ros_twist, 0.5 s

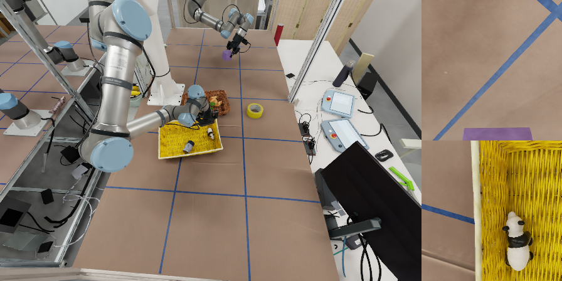R 367 -394 139, 19 24 -95, -95 -20 -24, 50. L 489 395 132, -47 -34 -81, 59 -81 0, 57. Camera 419 -1138 999, -4 57 -82, 100 6 0

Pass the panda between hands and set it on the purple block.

right_twist: {linear: {x: 0.000, y: 0.002, z: -0.001}, angular: {x: 0.00, y: 0.00, z: 0.00}}
right_gripper: {position: 0.049}
left_twist: {linear: {x: 0.002, y: 0.073, z: -0.010}, angular: {x: 0.00, y: 0.00, z: -0.01}}
left_gripper: {position: 0.017}
